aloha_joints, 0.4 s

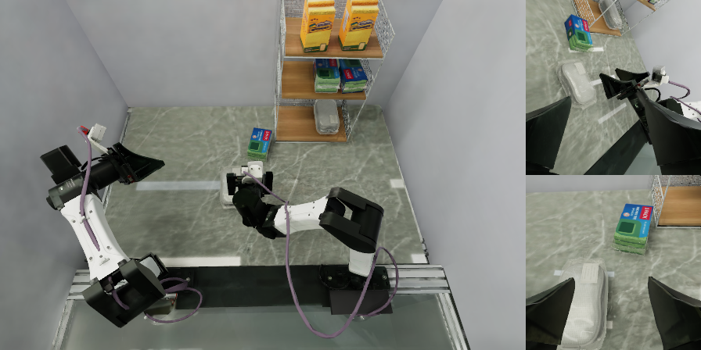R joints 66 106 51 39 62 15, 307 30 142, 99 6 -12, 6 -100 -3, 85. L joints 35 60 61 -47 76 0, 247 283 310, 71 -68 -18, -39 -59 71, 84. Camera -173 4 951, 51 -2 -86, -2 -100 1
[0.615, 1.051, 1.058, -0.828, 1.327, -0.001, 0.99, 1.152, 1.846, 0.894, 0.683, 1.076, 0.265, 1.00]

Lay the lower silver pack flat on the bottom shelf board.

[0.615, 1.051, 1.058, -0.828, 1.327, -0.001, 1.00, 1.271, 1.965, 1.094, 0.441, 1.199, 0.382, 1.00]
